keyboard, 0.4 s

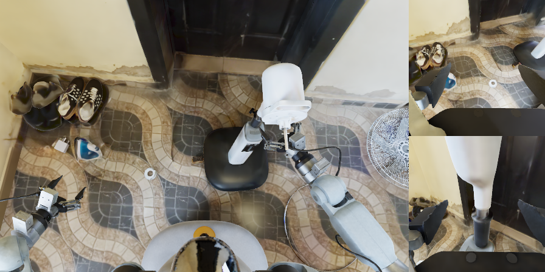R 222 1009 351, -55 9 83, 83 5 55, 92. L -457 1098 151, 30 58 76, 92 2 -38, 92. Camera 1675, 0 96 28, 100 0 0

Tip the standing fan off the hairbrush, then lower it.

R> a3 f1 w5 x27
